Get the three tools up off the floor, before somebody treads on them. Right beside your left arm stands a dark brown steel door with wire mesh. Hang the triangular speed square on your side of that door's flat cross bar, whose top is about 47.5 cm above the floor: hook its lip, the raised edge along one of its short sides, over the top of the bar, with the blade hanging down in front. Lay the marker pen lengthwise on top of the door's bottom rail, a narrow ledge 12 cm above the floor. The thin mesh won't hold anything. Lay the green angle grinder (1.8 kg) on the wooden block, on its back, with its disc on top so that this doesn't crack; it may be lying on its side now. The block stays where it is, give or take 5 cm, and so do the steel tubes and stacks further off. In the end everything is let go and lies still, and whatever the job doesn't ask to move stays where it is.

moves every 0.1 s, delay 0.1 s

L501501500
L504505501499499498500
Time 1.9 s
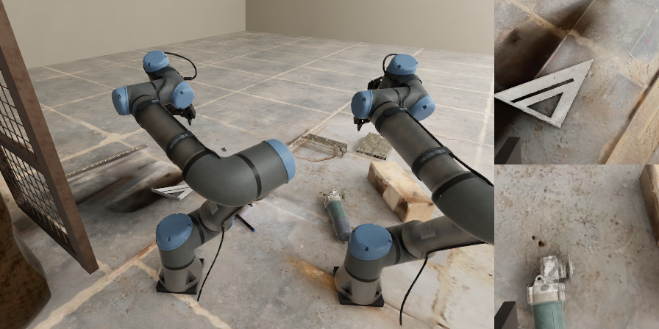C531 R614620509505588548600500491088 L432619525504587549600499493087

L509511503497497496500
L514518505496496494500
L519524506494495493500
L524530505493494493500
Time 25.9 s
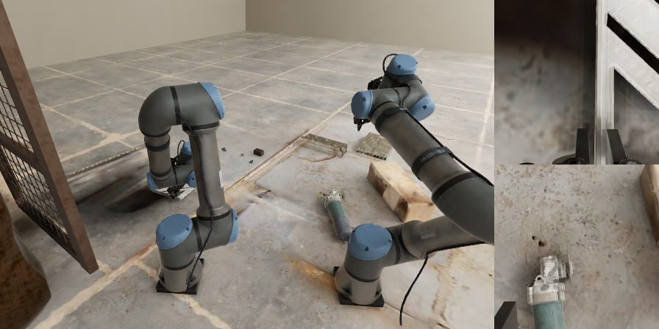C531 R614620509505588548600500491087 L409720544462591517545502589011

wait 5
L500501500
L500502500
L500500500
hold
L500499500
L500498500
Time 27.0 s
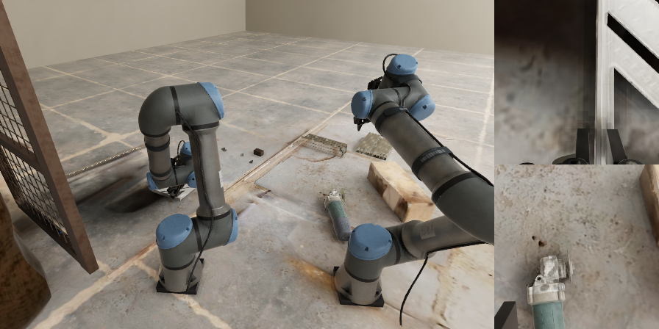C531 R614620509505588548600500491087 L409720544462591517545502589011

L500497500
L500496501
L500497501
L500498502
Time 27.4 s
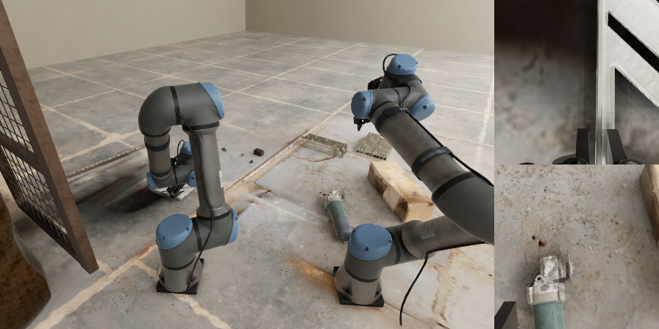C531 R614620509505588548600500491087 L409720544462591517545503589011

L500498501
L500498501
L500499501
hold
L500499501501500500488
L501499501501500500488
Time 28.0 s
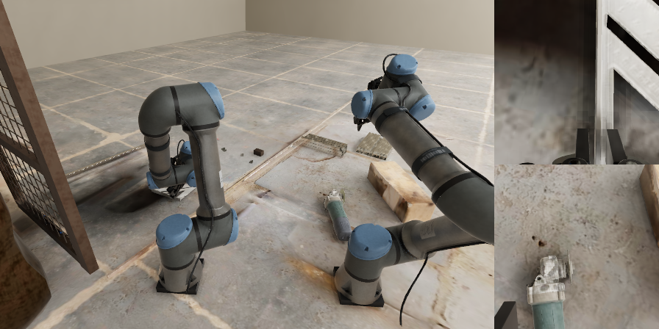C531 R614620509505588548600500491087 L409720544462591517545502589007

L501500501500500500488
L500500501
hold
hold
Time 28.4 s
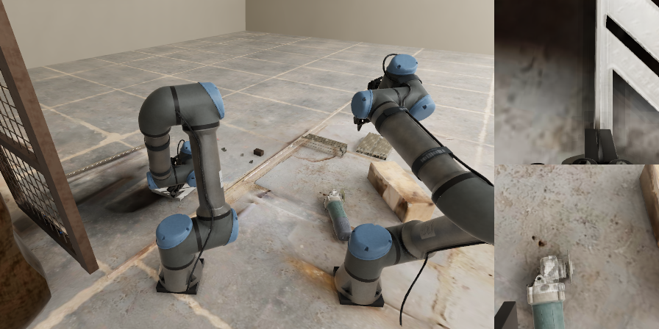C531 R614620509505588548600500491087 L409720544462591517545502589003

hold
L500488500
L501477500
L497464498
L494461496
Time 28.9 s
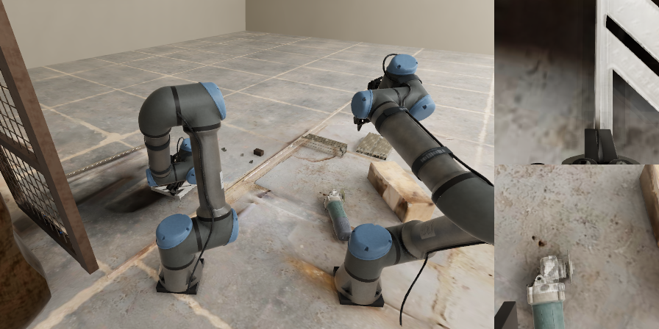C531 R614620509505588548600500491087 L408712543462591517545503589003

L488455490
L485453487
L489467491
L495485497
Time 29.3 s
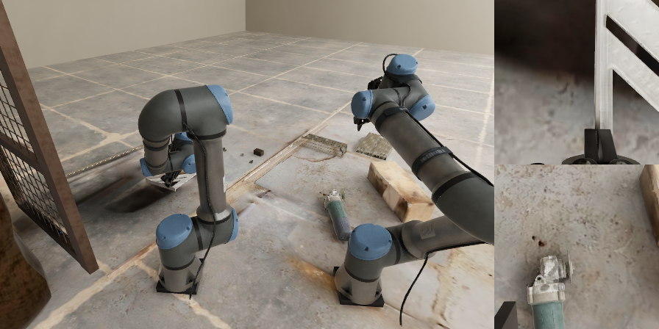C531 R614620509505588548600500491087 L404699540462591517545502589003

hold
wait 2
L487484488495501504497
L474469476490501507497
L463456466486501510497
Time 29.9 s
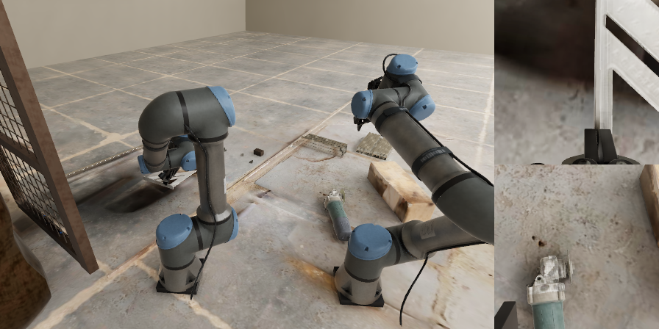C531 R614620509505588548600500491087 L400694536458590512546509588003

L464456466485501509497
L464456466485502509497
L464456466485502509497
L463456466485502510497
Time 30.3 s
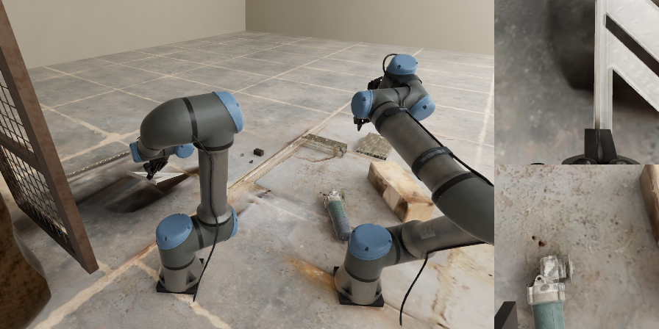C531 R614620509505588548600500491087 L387679524448586497545531584003

L463456466485501510497
L463456466485501509497
L464456466485501509497
L464456466485502509497
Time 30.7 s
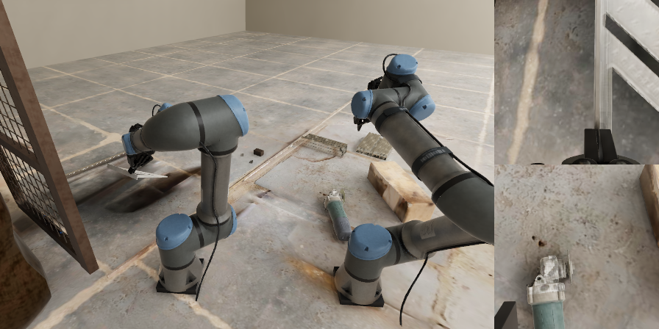C531 R614620509505588548600500491087 L372662511437575481541553574003

L464456466485502510497
L464456465485502509497
L464455466485501509497
L465456467485501509497
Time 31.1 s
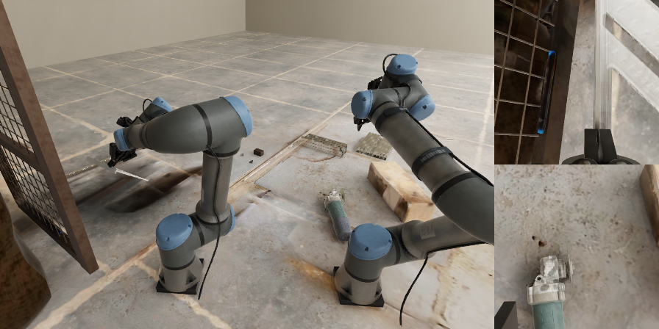C531 R614620509505588548600500491087 L359646499429563469536571561003

L467458469486501510497
L470462470485502510497
L472465472484502510497
L475469475483502510497
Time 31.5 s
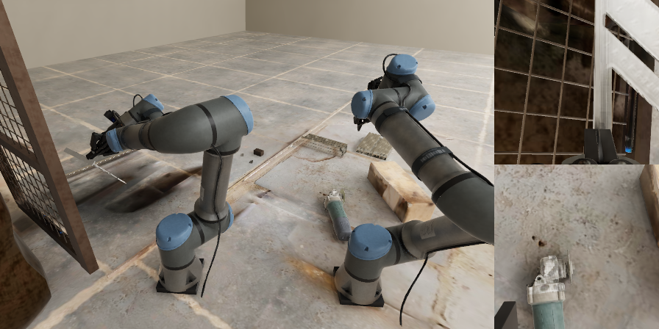C531 R614620509505588548600500491087 L349634490421548462528583548003

L476471477482502511497
L480475480482502511497
L481477481481501511497
L483479483482501510497
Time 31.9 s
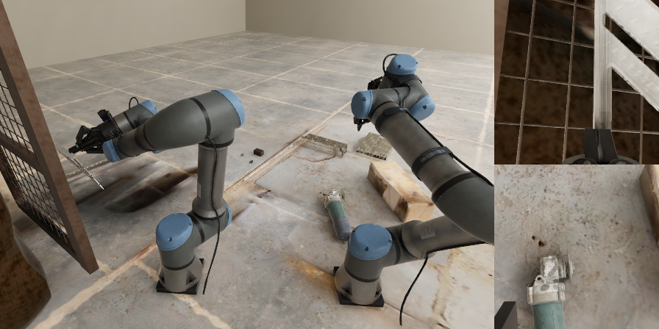C531 R614620509505588548600500491087 L340623482414525455514596525003

L482479483481501510497
L483479483481502510497
L483479483481502511497
L489486489488501507497
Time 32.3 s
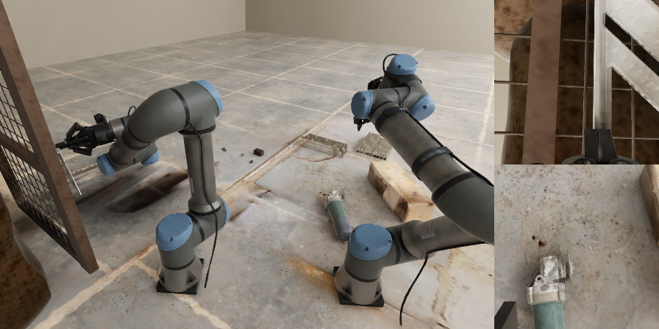C531 R614620509505588548600500491087 L334616476412505453503600505003

L495494496495500503497
hold
hold
hold
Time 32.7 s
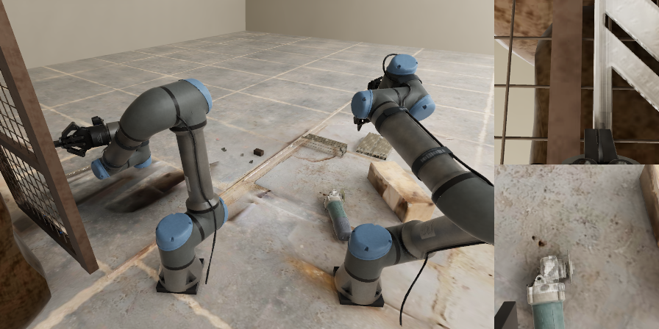C531 R614620509505588548600500491087 L333615475412500453500600500003

hold
L490487489
L474465466
L469456455499501500497
L482470468
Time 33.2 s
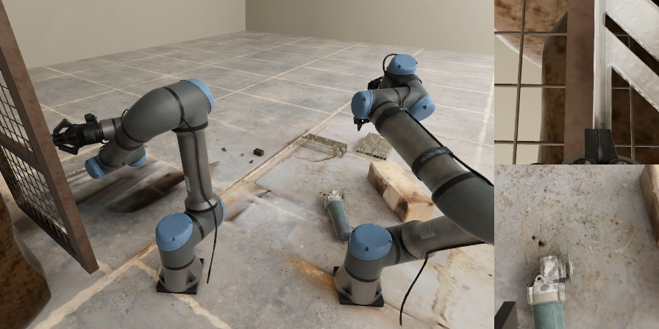C531 R614620509505588548600500491087 L326606466412500453500600500003

L495491490
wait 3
L500501499
L499501498
L498501498
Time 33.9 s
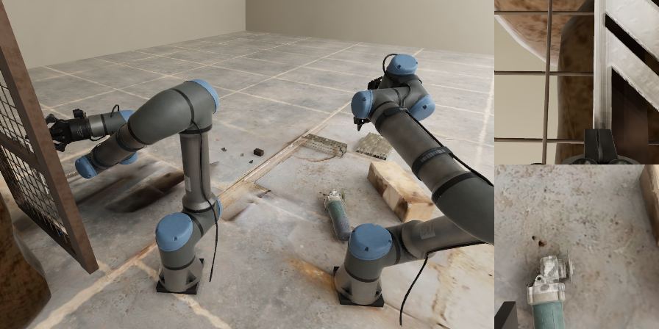C531 R614620509505588548600500491087 L324603464411500454500600500003

L498500498
L499500498
L499501497
L499501497
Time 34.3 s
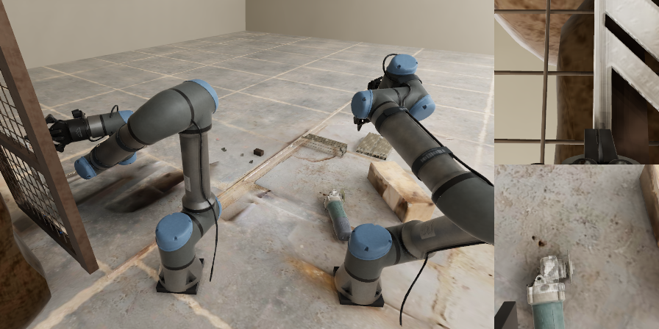C531 R614620509505588548600500491087 L324604463411500454500600500003

L499500497
L499499498
L499499498
L499500498
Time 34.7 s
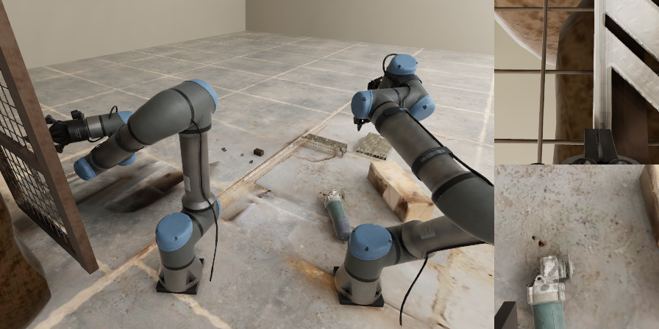C531 R614620509505588548600500491087 L323604462411500454500600500003

L499500498
L500500498
L500499498
L499499498
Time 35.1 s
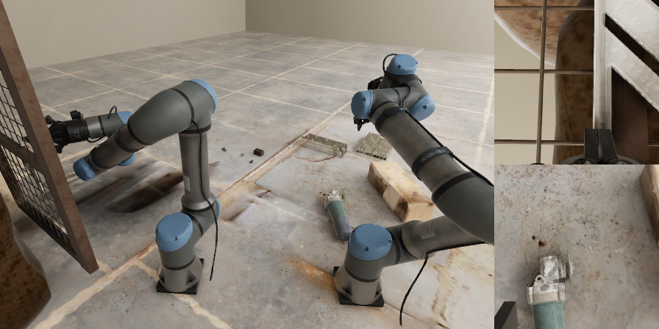C531 R614620509505588548600500491087 L323604462411500454500600500003

L499499498
L499500498
L499500498
L499500497
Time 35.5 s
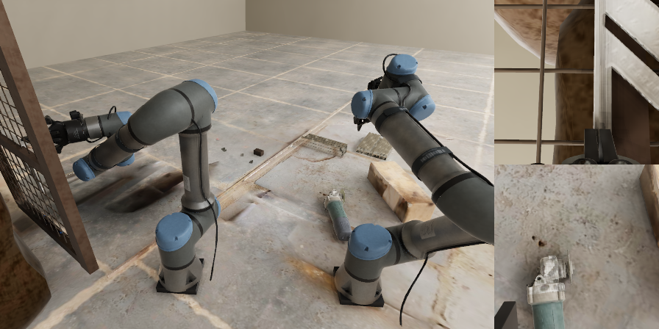C531 R614620509505588548600500491087 L322604462411500454500600500003

L500500500
hold
L501500501
hold
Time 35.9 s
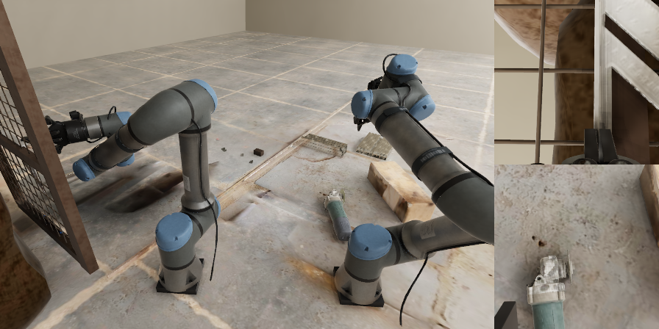C531 R614620509505588548600500491087 L323604462411500454500600500003

hold
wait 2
L499501500
L499502500
L500502500500500500514
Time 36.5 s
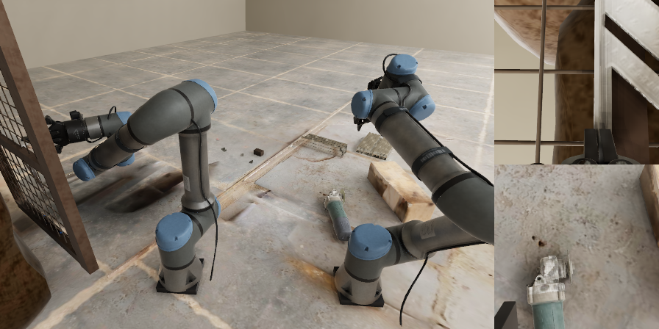C531 R614620509505588548600500491087 L322604462411500454500600500003

L500501499500500500512
L500501499500500500512
hold
hold
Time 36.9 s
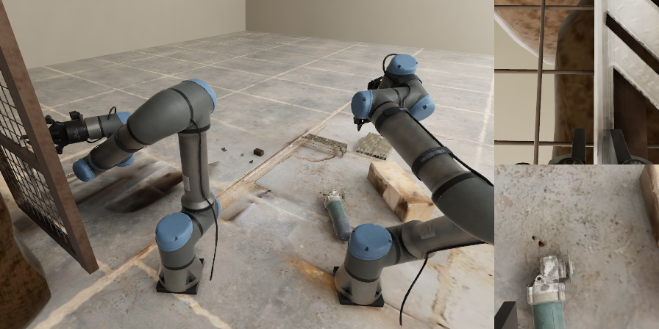C531 R614620509505588548600500491087 L322604462411500454500600500015

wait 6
L505500503
L511500506
L515500508
L512499506
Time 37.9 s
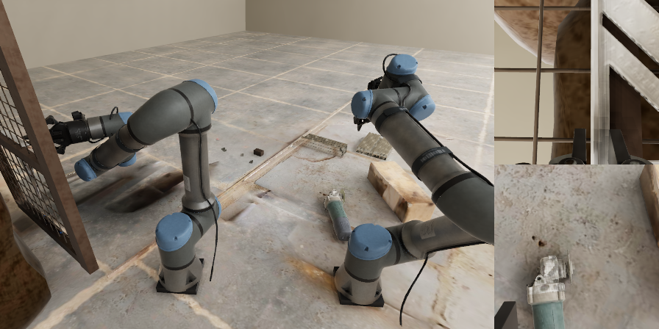C531 R614620509505588548600500491087 L325605463411500454500600500015

L520488513500500500533
L530478521500500500533
L540467529500501500540
L541466529500500500540
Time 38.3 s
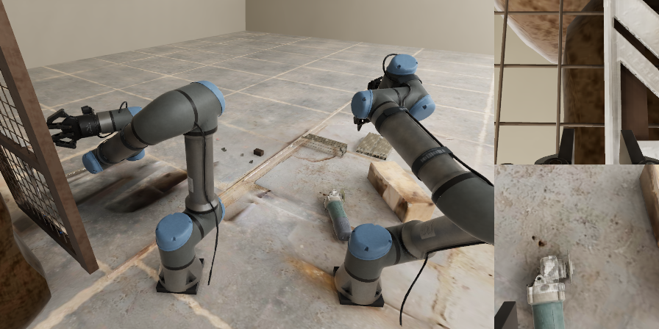C531 R614620509505588548600500491087 L336597471411500454501600499048

L527477519500500500540
L512490508500500500532
L500499499500500500520
L500499500500500500507
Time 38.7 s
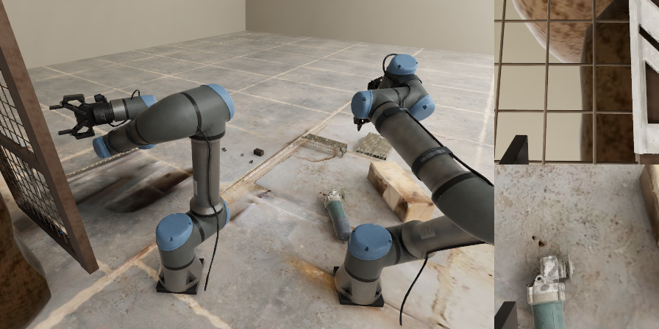C531 R614620509505588548600500491087 L341593474411500454501600499086

hold
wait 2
R499506502498499500500
R496524506494497502500
R493550511487493504500
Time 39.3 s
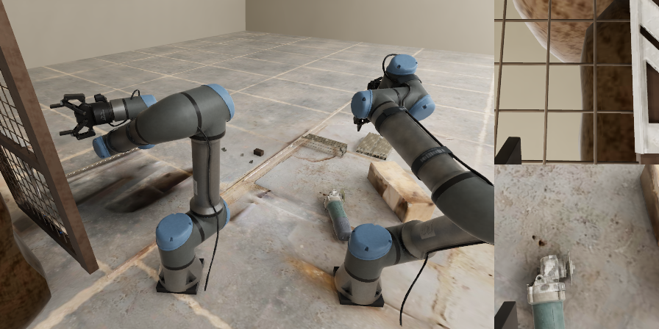C531 R613622510504589546600500492087 L341593474411500454501600499086

R492575513482490508500
R493592511478488513500
R495602505478489518500
R497605498479490523500
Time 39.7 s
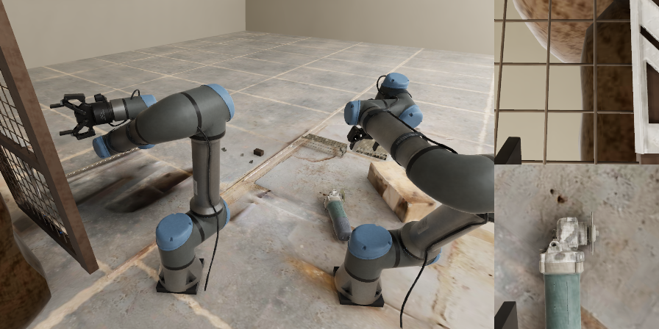C531 R610653514485596522599515504087 L341593474411500454501600499086

R498601491483492526500
R499591487487494529500
R499576484492497529500
R500560484496500526500
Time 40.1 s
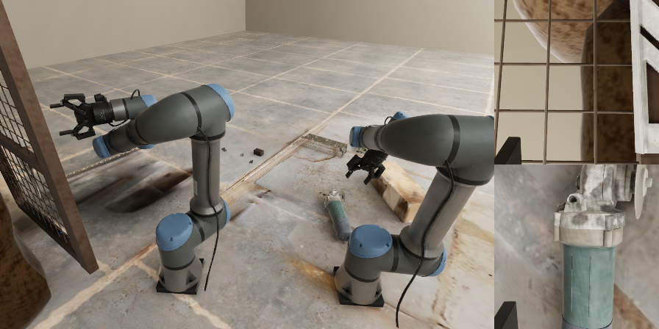C531 R610689509448585503585552507087 L341593474411500454501600499086

R500543486498502520500
R500526491499502513500
R500511496500501506500
R500503499
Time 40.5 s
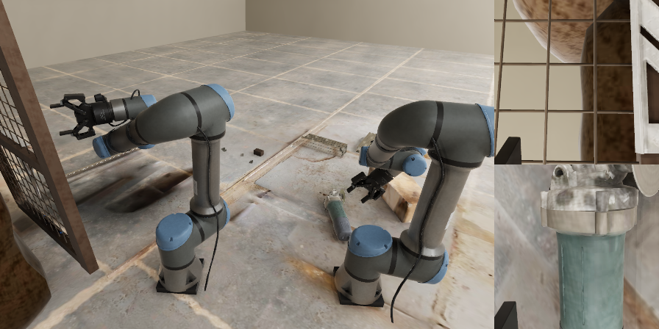C531 R609698506435576503576564505087 L341593474411500454501600499086

hold
hold
hold
R495507501
R484521503
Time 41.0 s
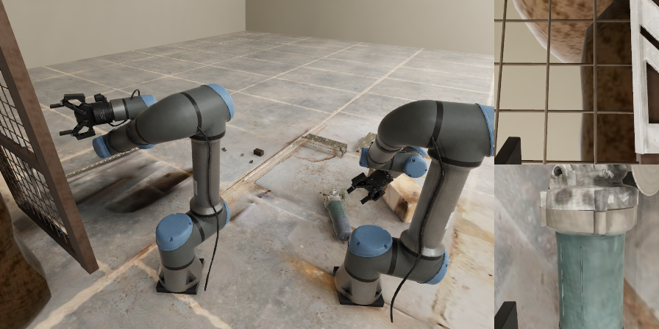C531 R609698506436576504576564505087 L341593474411500454501600499086

R472534502500499501500
R473531500
R484517499
R495505500
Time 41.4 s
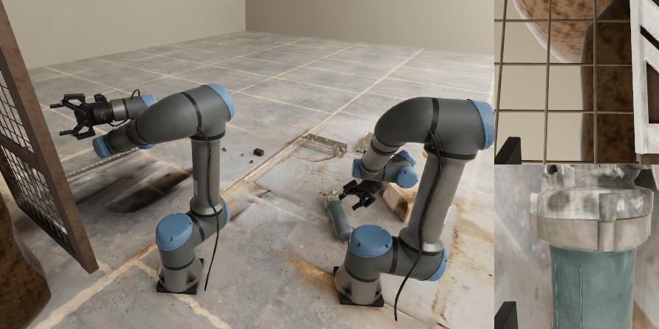C531 R601708507435576503576565506087 L341593474411500454501600499086

hold
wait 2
R495506501
R484519502
R474529501
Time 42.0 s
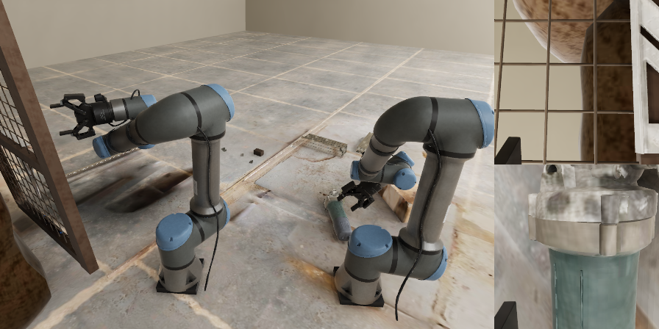C531 R598712508435576503576565506087 L341593474411500454501600499086

R475527499
R487514499
R497504500
hold
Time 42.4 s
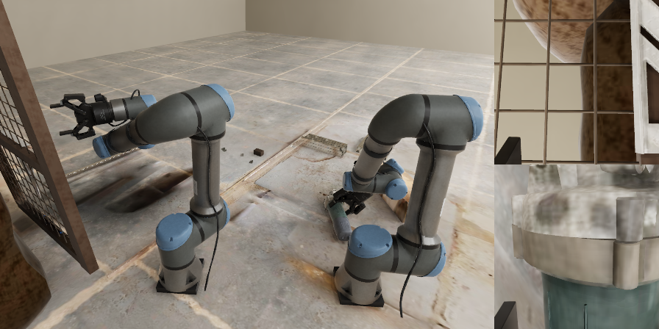C531 R593717507435576503576565506087 L341593474411500454501600499086

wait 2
R499501500
R499502500
R498502500
R498501500
R498501500
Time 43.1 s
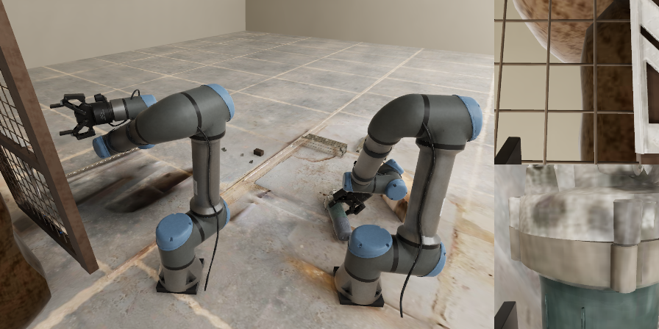C531 R593717508435576503576565506087 L341593474411500454501600499086

R499501500
R499502499
R498502499
R498502499
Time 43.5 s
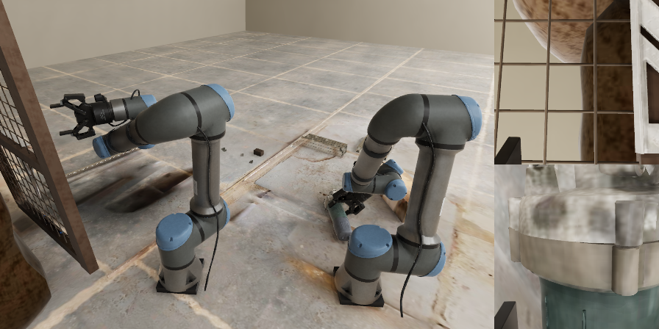C531 R593718507435576503576565506087 L341593474411500454501600499086

hold
hold
hold
hold
R500500500500500501460
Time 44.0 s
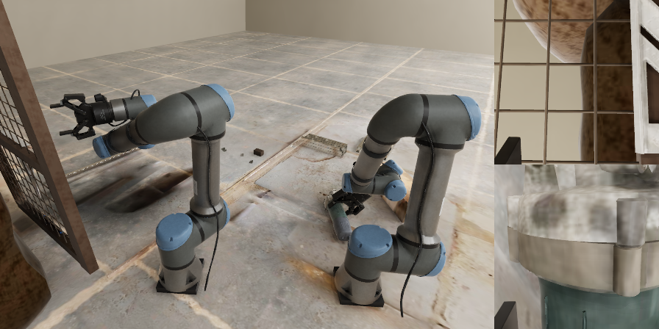C531 R592718507435576503576565506087 L341593474411500454501600499086

R500500500500500501460
R500500500500500501460
R500499501500500500460
R500499501500500500460
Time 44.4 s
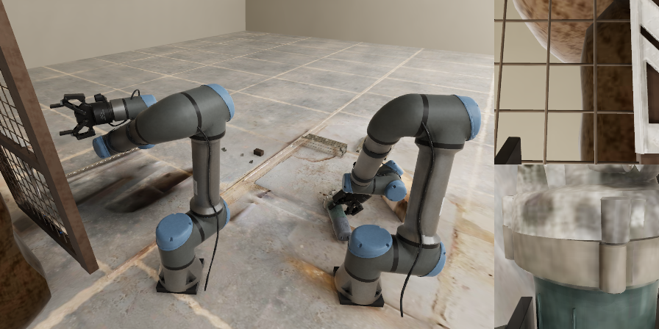C531 R592718507434575503575566506071 L341593474411500454501600499086

R501499501500500500460
R501481501
R501464501
R503447504
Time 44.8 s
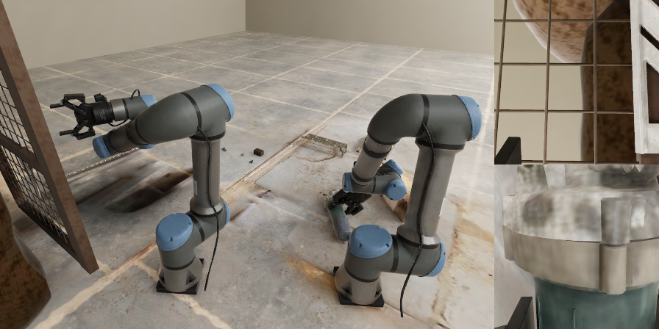C531 R592713507434575502575565505071 L341593474411500454501600499086

R506447505
R513445508
R518444510
R523442512
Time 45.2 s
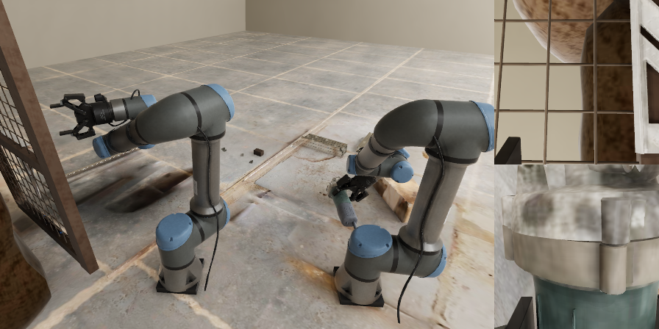C531 R596695509434575502575566505071 L341593474411500454501600499086

R523442512
R524443512
R523443512
R516462508
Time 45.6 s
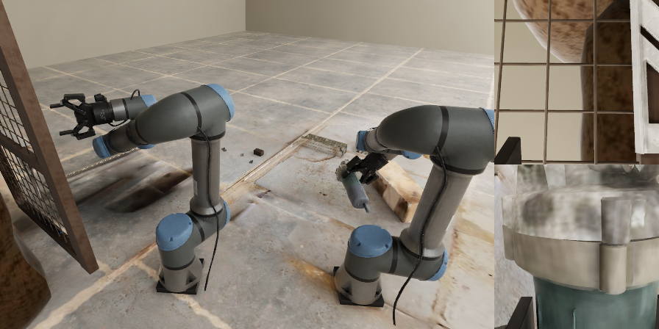C531 R604675512434575502575566505071 L341593474411500454501600499086

R507481504
R501498501
R500498501
R500498501
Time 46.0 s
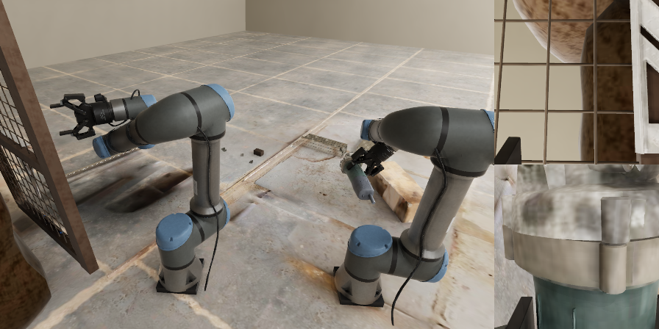C531 R606671513435576503576565505071 L341593474411500454501600499086

R500498501
R500498501
R500498501
R506499503501500497490
R511500506501500494490
R516501509501500491490
R515501509501501491490
R515502509500500491490
R510501506500500494490
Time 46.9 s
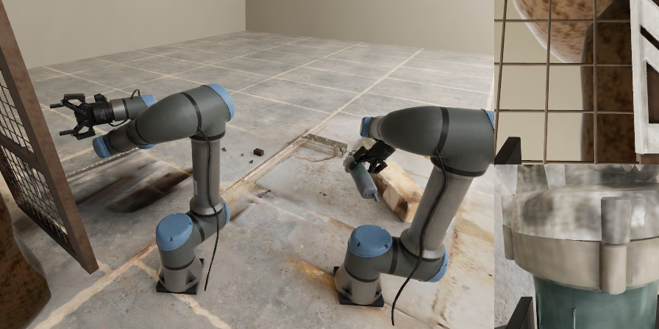C531 R612672516443582504582556505071 L341593474411500454501600499086

R510500507501500494490
R511502506501500493490
R515502508501500491490
R516501509501500491490
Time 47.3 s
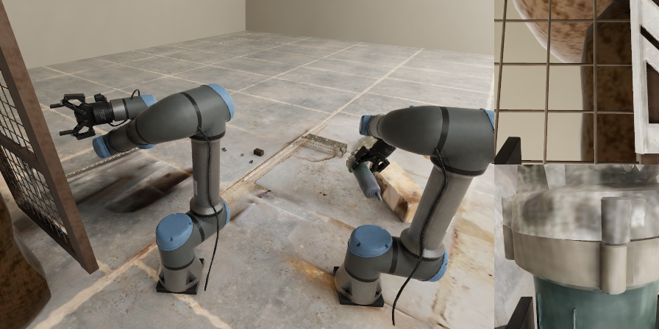C531 R616672518451587504587549506071 L341593474411500454501600499086

R516502509501500491490
R511502507500500494490
R510501507500500494490
R511501507500500493490
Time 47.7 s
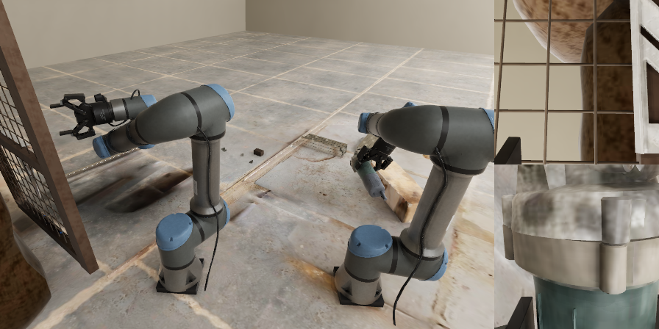C531 R621673521458591504591542506071 L341593474411500454501600499086

R515502509501500491490
R516502509501500491490
R516502509501500491490
R511501507501500493490
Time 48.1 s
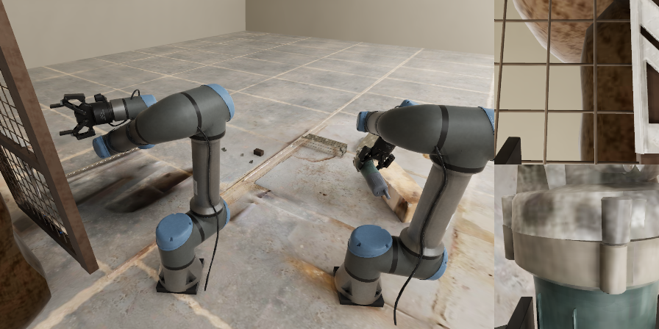C531 R626674523469595505595531506071 L341593474411500454501600499086

R511501507501500493490
R512501508501500493490
R516502509501500491490
R515502509501500491490
